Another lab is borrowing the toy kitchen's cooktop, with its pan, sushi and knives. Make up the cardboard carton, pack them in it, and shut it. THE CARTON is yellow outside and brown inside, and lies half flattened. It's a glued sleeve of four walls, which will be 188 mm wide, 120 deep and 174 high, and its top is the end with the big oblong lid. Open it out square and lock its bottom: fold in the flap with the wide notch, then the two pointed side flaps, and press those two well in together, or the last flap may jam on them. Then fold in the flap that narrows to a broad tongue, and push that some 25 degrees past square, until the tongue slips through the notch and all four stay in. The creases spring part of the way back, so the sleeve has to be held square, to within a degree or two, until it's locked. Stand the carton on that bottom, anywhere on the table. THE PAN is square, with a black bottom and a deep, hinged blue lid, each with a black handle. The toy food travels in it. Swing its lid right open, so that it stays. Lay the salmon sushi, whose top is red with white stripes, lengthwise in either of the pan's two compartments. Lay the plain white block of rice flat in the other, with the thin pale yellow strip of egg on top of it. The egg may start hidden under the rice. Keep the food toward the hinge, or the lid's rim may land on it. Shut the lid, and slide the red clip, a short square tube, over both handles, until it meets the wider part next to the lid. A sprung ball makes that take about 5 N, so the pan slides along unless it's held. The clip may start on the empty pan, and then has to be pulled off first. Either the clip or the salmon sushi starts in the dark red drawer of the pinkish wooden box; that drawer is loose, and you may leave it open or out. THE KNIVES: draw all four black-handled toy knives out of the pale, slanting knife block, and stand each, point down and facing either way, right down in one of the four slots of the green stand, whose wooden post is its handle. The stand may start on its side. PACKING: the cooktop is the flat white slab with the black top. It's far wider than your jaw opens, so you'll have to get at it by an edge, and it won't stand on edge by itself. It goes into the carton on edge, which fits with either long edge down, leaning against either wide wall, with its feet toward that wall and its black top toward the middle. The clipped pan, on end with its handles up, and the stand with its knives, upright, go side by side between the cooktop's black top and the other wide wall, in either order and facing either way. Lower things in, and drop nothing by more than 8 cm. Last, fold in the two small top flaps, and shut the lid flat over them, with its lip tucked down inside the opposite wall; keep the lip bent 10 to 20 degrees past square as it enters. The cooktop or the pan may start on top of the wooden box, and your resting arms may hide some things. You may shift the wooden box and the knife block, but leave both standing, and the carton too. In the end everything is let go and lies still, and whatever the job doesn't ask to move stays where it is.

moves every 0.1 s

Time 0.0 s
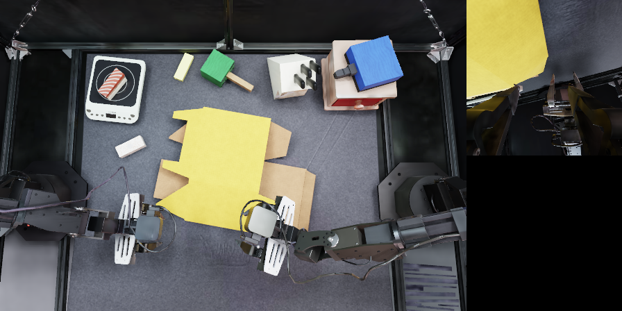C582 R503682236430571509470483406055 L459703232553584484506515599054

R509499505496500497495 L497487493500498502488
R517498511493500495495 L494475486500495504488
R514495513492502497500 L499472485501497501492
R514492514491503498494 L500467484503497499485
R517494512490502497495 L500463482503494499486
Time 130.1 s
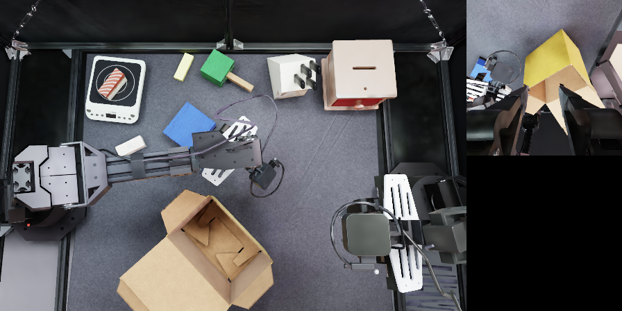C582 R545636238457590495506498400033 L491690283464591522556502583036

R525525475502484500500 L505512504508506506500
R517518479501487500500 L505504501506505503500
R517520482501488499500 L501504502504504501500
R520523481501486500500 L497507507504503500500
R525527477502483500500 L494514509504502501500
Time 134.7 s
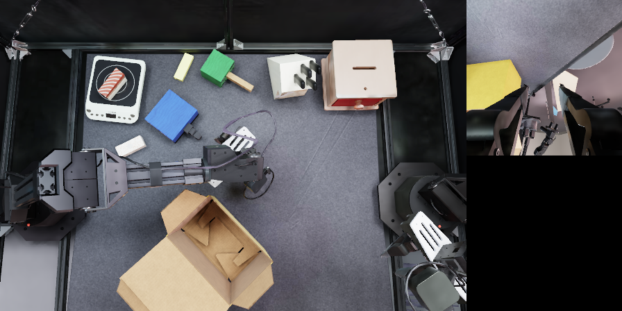C582 R574658219460587473557500418033 L487706285457584532563502578036

R500506496 L482479519501498496500
R499504496 L479476524502497496500
R500505497 L474477525502498496500
R499505496 L476484523502499496500
R499505496 L481491520502499496500
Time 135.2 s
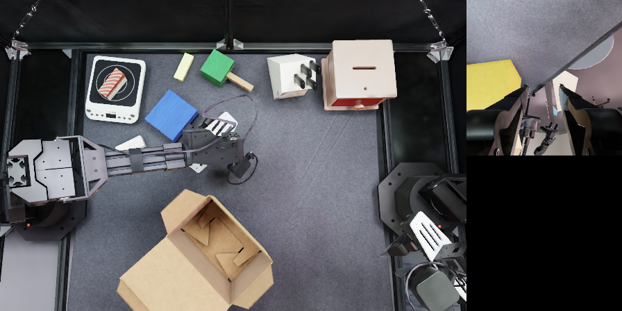C582 R574658219460587473557500418033 L477705294456584532560501580036

R499504496 L486498515501499496500
R499504497 L490500511501500496500
R499505497 L494494509501499496500
R500506497502498498500 L498488506502500496500
R500504496 L500484505502499496464
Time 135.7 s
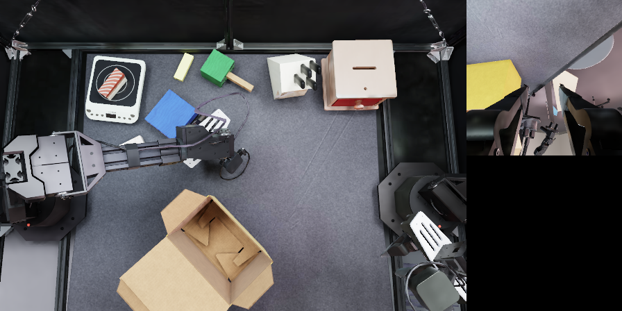C582 R574658219460587473557500418033 L473711297456584532561502579030

R499505496 L501482504502499496464
R499505496 L502481503501499496477
R500505496 L501482504501499497477
R499505496 L502482504501499496477
R499505496 L502480504502499496490
R499505497 L501482504502499496490
R499505496 L510481497501498496490
R499504496 L519481491501497496490
R499504496 L526482487501496496490
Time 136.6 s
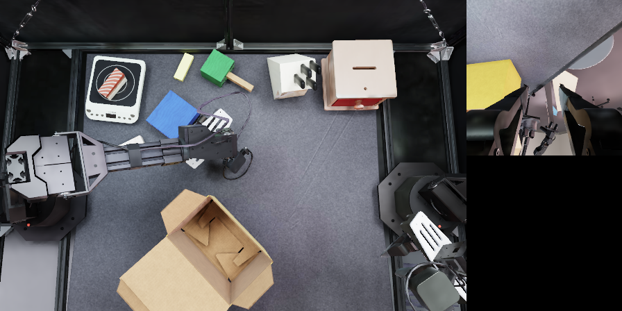C582 R574658219460587473557501418033 L476710296456585531559501581024

R499504496 L524486486502497497490
R499505496 L521486487501498497490
R500504496 L515485493501499497490
R499505496 L513485495501498497490
R499505496 L513485494501498497490
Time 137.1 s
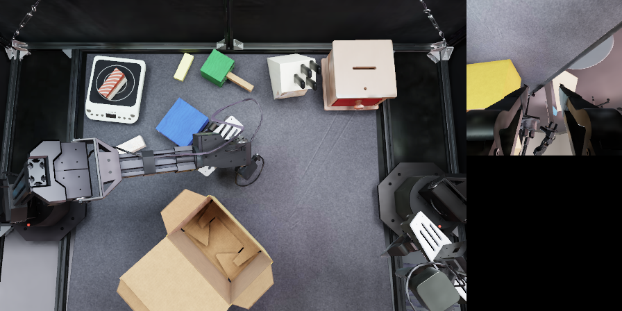C582 R574658219460587473557501418033 L482710291455584530557501582024

R499505497 L513485495501498496490
R499505497 L513485493501499496490
R499504496 L512484495501499496490
R499503496 L512484494501499497490
R500505496 L510485494501499497490
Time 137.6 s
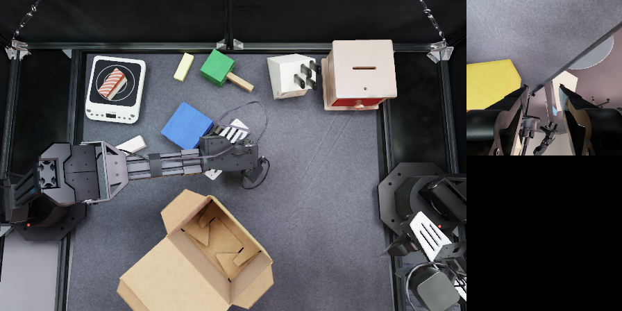C582 R574658219460587473557501418033 L485710289455584529556501583024

R499505496 L510484497502499496490
R499504496 L507485498501500497490
R499505497 L506484500501500497490
R499505495 L505484500501500496490
R499504496 L505484499501500497490
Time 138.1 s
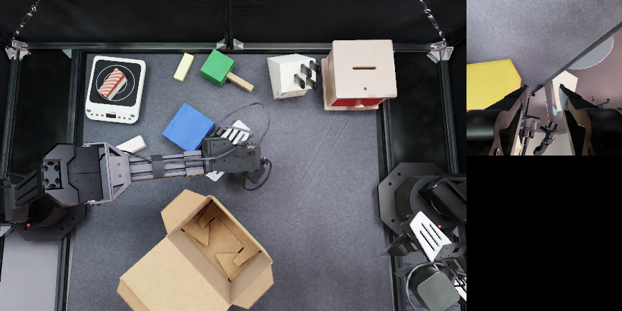C582 R574658219460587473557501418033 L486710288455584529556501583024

R499504496 L504484501501500497490
R499504497 L504484500501500497490
R499505497 L505484500501500496490
R499504497 L505484501501500496490
R499505496 L504485499501500497490
R499504496 L504483500501500497490
R499505496 L504484500501499497490
R499504496 L504485500501500497490
R499505497 L505485500501500497490
R499504496 L504485500501500497490
R499505497 L504485500501500497490
R499504496 L505484499501500496490
R499505497 L505484500501500496490
R499504497 L504484500501500497490
R499505496 L504485499501500497490
R499504496 L504485501501500497490
R499505497 L504484499501500497490
R499504496 L505484501501500496490
R499505497 L504485499501500497490
R499504496 L504485500501500497490
R499504496 L502478502497501490490
R499505497 L501472503493502484490
R500505496 L499464505490502479490
R499504496 L497461507489500477490
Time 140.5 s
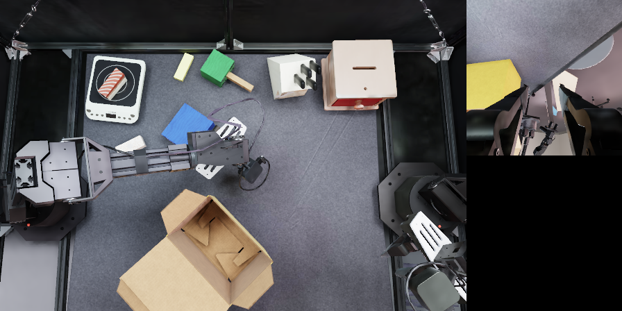C582 R574658219460587473557501418034 L485706288467592522558501582024

R499504496 L496462508489499477490
R499504496 L494463509489499478490
R499504496 L492464510488499478490
R500505496 L491464511488499477490
R499504496 L489466512489499478490
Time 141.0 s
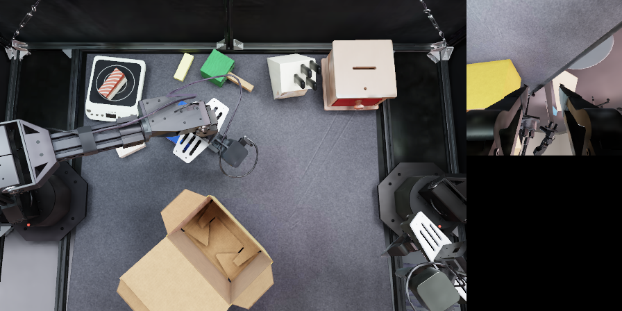C582 R574658219460587473557501418034 L482697290495600502558501582024

R499504497 L489467511489499478490
R499505497 L488469511489498478490
R499505497 L488469511489498478490
R499504496 L487471512489498478490
R500505496 L486474511488499478490
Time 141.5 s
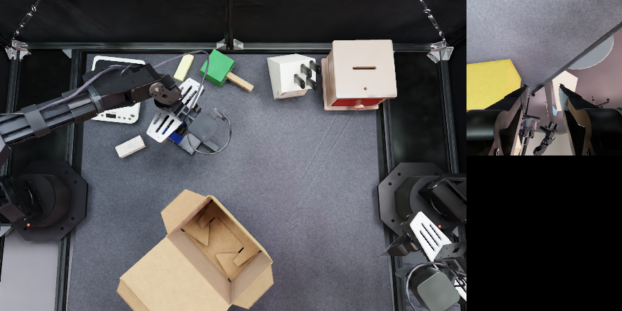C582 R574658219460587473557501418034 L477690294522596483558501581024

R499504496 L485476512488498479490
R499504496 L485477513488498479490
R499504496 L484479512488498479490
R499505497 L483480512489499479490
R500504496 L483483513488498479490
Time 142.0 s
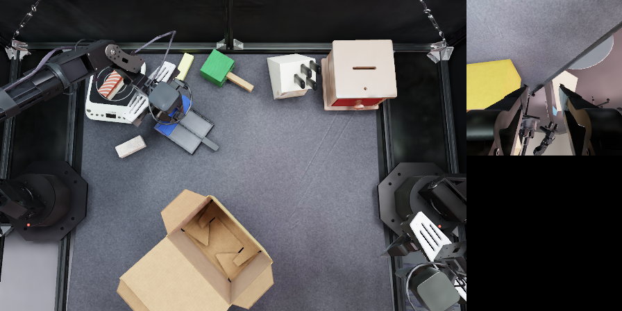C582 R574658219460587473557501418034 L470684299548581466558500581024

R499505496 L483484513488499480490
R499504496 L483487514488498480490
R499504496 L483489512487499480490
R500505497 L484490511487499479490
R499505497 L483492511487499479490
